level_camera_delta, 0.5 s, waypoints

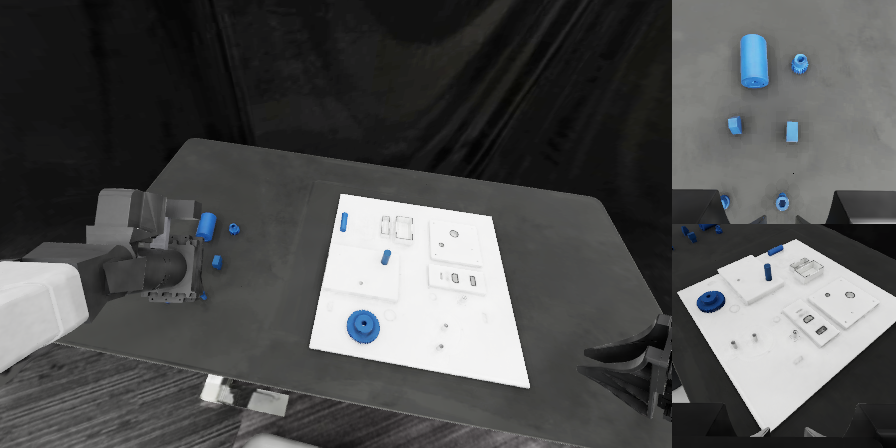R 390 431 95, -55 59 59, 74 2 67, 30. L -230 489 218, 0 86 52, 100 0 -1, 24. Camera 548, 4 79 61, 100 -5 0

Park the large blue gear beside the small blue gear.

R500499500500501501500 L594472475501530500540
